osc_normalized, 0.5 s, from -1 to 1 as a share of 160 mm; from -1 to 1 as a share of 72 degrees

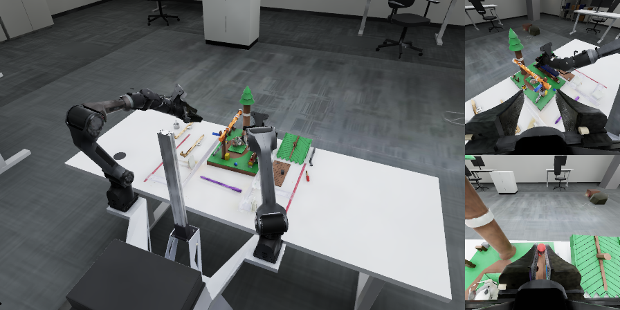R 570 -86 110, 90 2 -43, 2 -100 0, 12. L 323 132 277, 63 -57 -53, -68 -73 0, 58. Camera -614 -423 926, 72 31 -62, 38 -92 -1

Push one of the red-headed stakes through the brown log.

[-0.005, 0.013, -0.005, 0.000, 0.000, 0.000, 1.00, 0.000, 0.000, 0.000, 0.000, 0.000, 0.000, -0.18]
